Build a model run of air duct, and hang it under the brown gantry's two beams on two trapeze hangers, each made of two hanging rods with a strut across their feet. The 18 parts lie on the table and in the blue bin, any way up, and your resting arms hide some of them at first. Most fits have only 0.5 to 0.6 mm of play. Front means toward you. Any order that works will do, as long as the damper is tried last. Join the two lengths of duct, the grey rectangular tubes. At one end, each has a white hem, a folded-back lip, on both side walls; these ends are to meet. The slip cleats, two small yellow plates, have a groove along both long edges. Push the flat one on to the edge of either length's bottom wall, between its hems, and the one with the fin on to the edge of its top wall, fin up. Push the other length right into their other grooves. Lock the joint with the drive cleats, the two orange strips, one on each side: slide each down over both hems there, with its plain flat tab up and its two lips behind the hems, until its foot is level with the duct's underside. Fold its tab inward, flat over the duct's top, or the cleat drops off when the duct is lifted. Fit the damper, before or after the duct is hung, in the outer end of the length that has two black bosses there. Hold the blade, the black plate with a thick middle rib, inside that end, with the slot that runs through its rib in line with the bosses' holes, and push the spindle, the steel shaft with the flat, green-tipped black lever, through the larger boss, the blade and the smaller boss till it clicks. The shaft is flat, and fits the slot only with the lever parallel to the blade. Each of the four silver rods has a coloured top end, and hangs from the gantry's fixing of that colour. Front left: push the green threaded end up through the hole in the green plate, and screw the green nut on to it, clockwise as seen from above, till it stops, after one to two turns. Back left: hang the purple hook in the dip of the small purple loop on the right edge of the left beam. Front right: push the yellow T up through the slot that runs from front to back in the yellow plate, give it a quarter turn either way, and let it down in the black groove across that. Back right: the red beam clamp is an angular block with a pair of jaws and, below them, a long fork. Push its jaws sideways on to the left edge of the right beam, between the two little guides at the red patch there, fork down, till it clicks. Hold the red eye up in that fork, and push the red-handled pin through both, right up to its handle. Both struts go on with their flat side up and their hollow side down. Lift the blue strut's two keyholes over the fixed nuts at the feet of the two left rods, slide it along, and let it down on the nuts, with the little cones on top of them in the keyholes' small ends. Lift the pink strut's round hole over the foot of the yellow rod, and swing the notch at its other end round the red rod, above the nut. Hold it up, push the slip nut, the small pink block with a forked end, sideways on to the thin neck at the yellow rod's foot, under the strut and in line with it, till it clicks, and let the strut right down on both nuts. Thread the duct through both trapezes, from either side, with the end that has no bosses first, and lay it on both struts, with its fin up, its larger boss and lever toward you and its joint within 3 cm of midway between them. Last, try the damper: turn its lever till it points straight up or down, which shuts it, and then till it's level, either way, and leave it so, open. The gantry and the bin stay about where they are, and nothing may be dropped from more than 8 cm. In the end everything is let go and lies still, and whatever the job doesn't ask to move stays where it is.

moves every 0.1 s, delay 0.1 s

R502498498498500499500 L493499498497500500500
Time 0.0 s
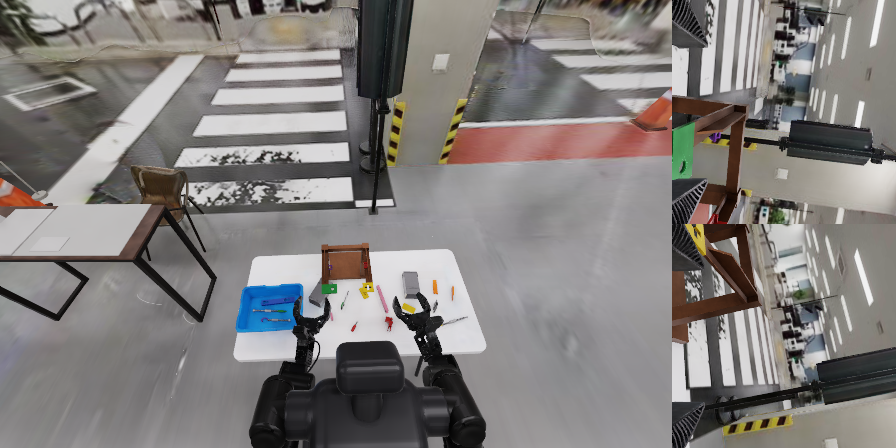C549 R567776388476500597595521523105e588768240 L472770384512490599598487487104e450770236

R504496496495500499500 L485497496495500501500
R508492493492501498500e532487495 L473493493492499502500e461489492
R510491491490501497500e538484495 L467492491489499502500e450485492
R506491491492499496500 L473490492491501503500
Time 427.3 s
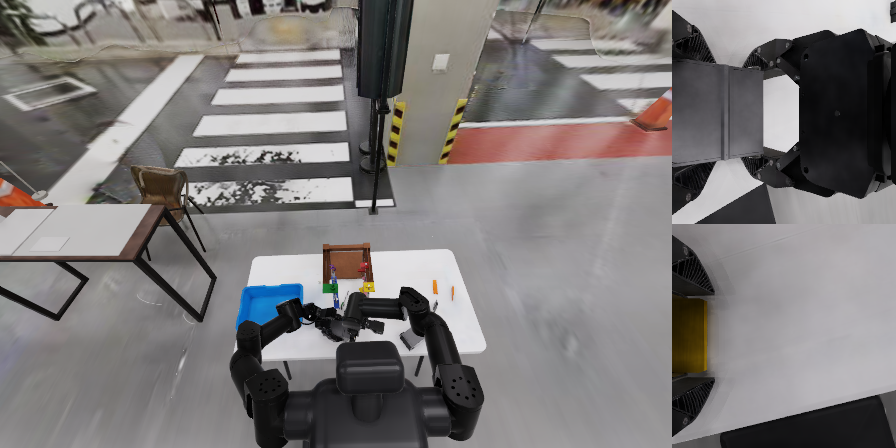C549 R514847362500600501476501403073e569734340 L503842365569570484476501403072e421748317

R506483498500500501500
R508477497
R508475497500500506500
R506476496500501511500
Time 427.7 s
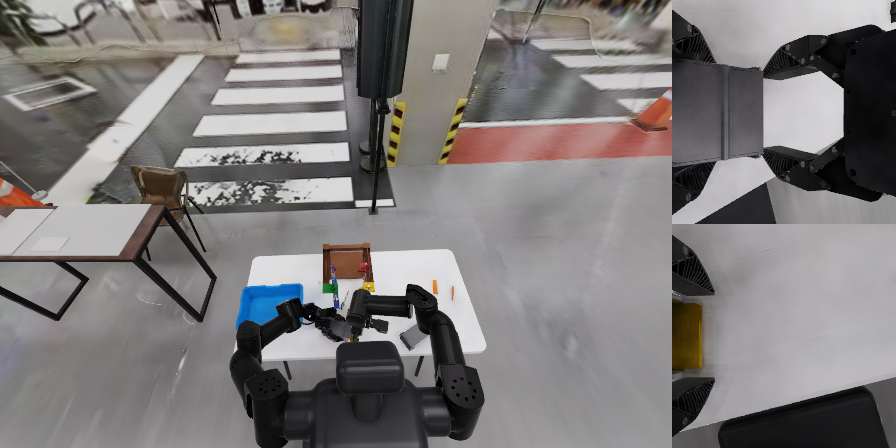C549 R518839360497600500475500403073e578731340 L503842365569571484476501403072e421748317

R507478495500502516500
R504479493500502519500
R506478492500503519500
R505477491499503519500
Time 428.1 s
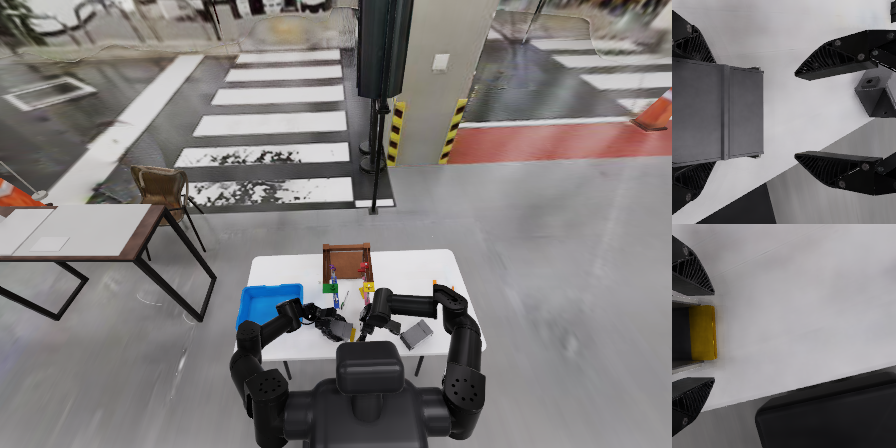C549 R521832359476597501473494404073e597728336 L503842365569571484476501403072e421748317

R506477490498504520460
R508477490498504519460
R508478490495505518460
R507479492493506517475
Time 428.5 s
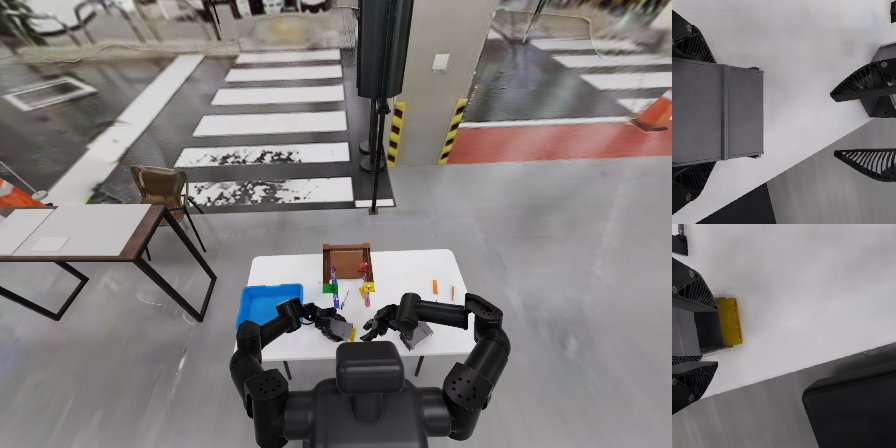C549 R524821355448585499470480407034e618725324 L503842365569571484476501403072e421748317

R507482495491508515486
R506484494490508514494
R506485497489509513500
R508486498488510512500
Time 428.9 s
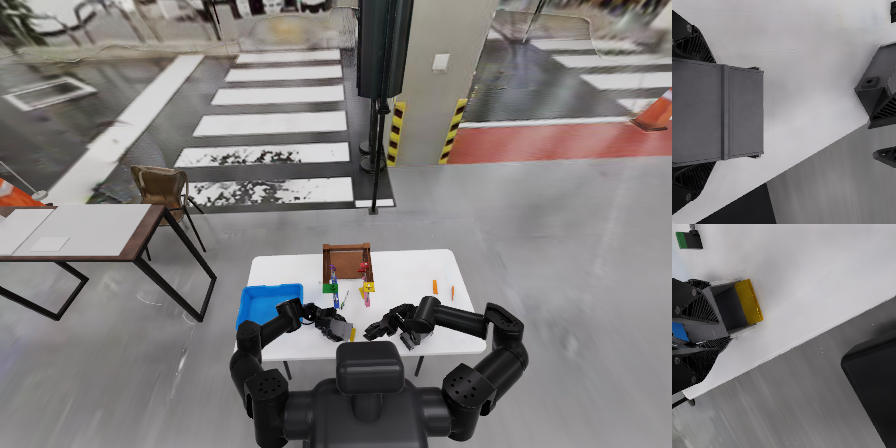C549 R526814352431572494466460415021e627724315 L503842365569571484476501403072e421748317

R507486499488510512500
R507487498488510512500
R507488498488510511500
R508488499488510510500
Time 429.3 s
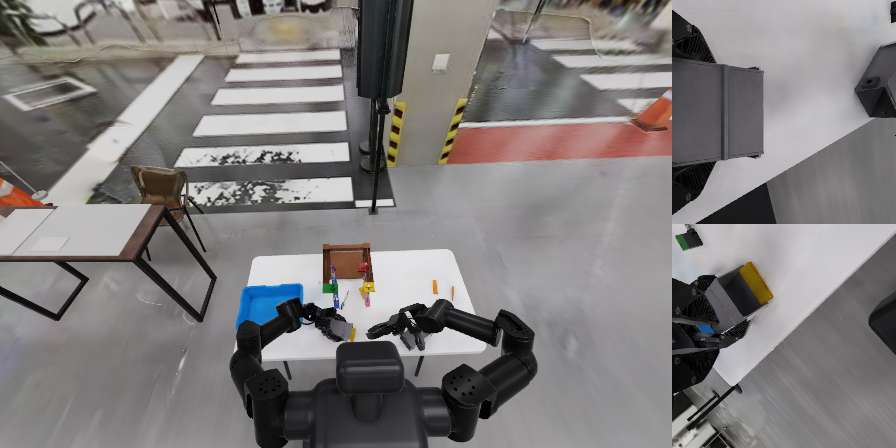C549 R528809351420560493463442427021e631723310 L503842365569571484476501403072e421748317

R507488500487511510500
R507489500487511510500
R507490499487511509500
R507490500487511509500
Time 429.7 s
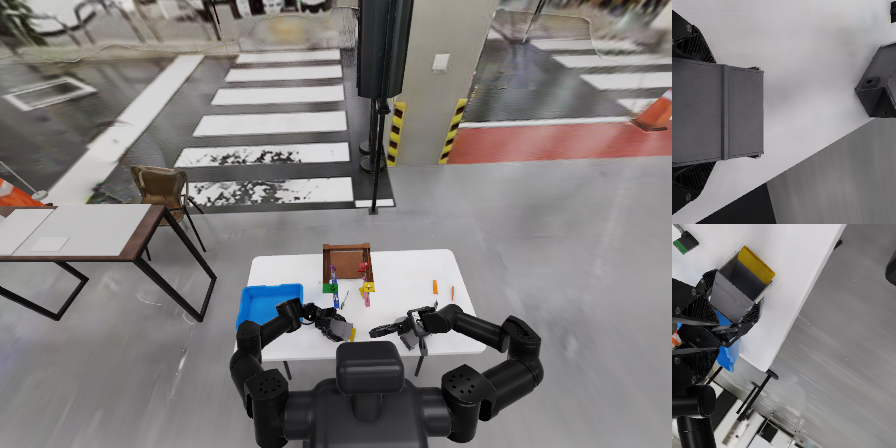C549 R531804350412546495463425445021e634723306 L503842365569571484476501403072e421748317

R507491500486510509500
R507492501486510508500
R507493501486511508500
R507493500486511508500
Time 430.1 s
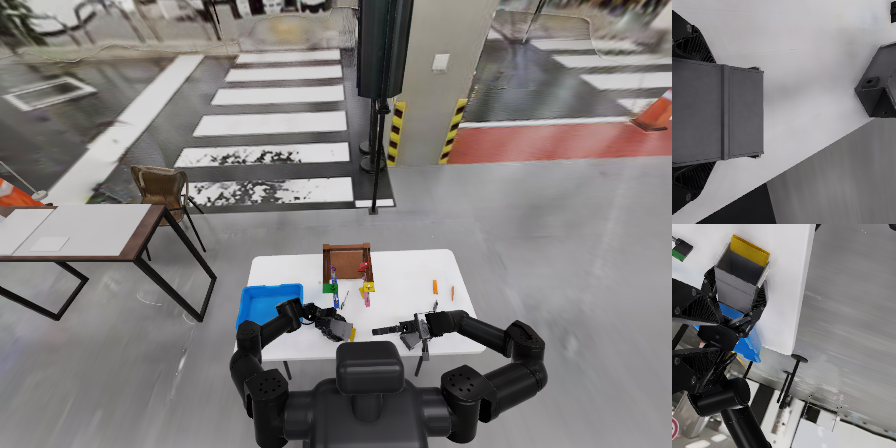C549 R533799351406534501467411468021e635723303 L503842365569571484476501403072e421748317

R507495500485510507500
R506495500485510507500
R506496502485510508500
R507497501485509508500
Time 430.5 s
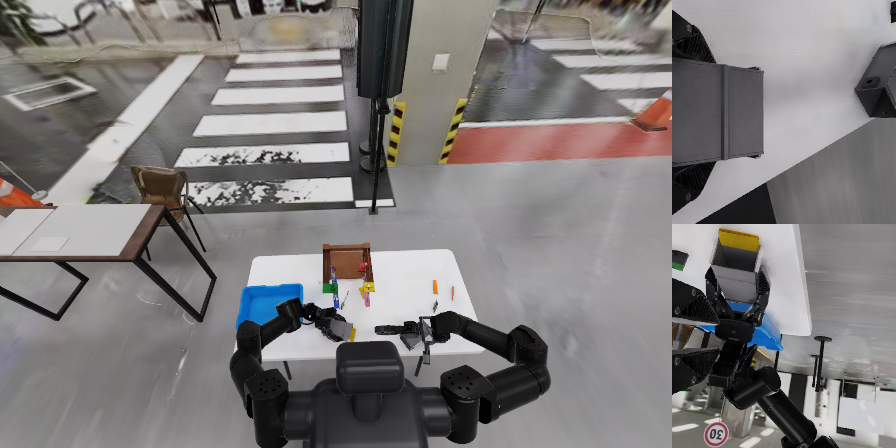C549 R535796351404525509474404492021e636724300 L503842365569571484476501403072e421748317

R504500501491505504500
R501501500497502501500
hold
hold
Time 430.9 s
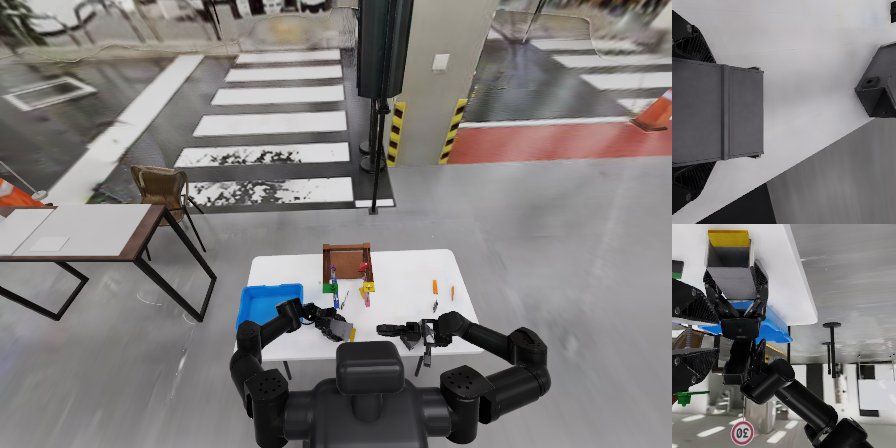C549 R537796351403521513479402504021e637724299 L503842365569571484476501403072e421748317

R502498501494504503500
R503497502487508506500
R506500502484509507500
R506501503485509507500
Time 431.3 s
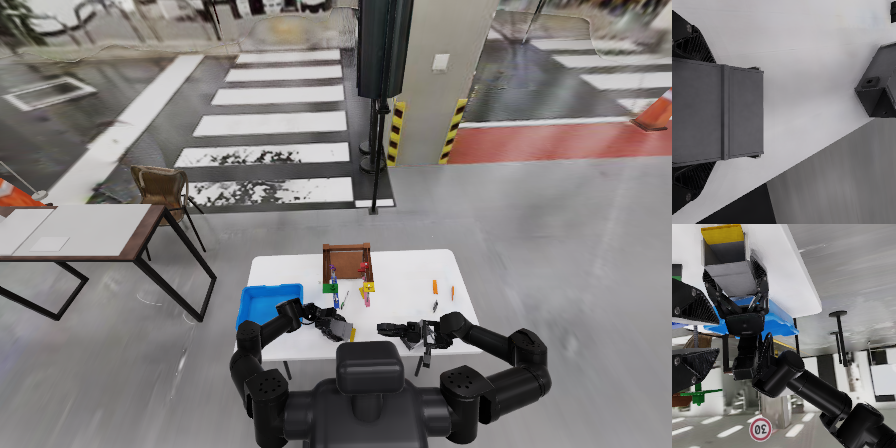C549 R538794352403516519487403520021e637725298 L503842365569571484476501403072e421748317

R505502503485509508500
R504503503485509508500
R504504504485509508500
R503504504485509508500
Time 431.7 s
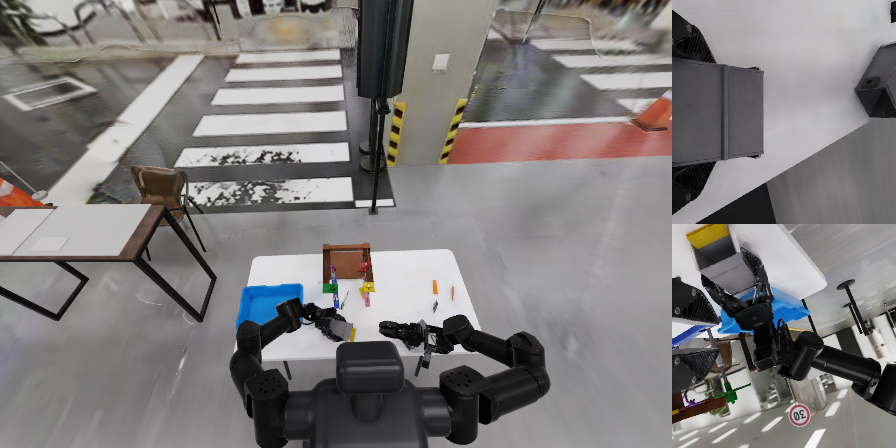C549 R539794355405510529503409541021e636727298 L503842365569571484476501403072e421748317

R503506504485509508500
R503506504485509508500
R503507505485509508500
R502508505485509509500
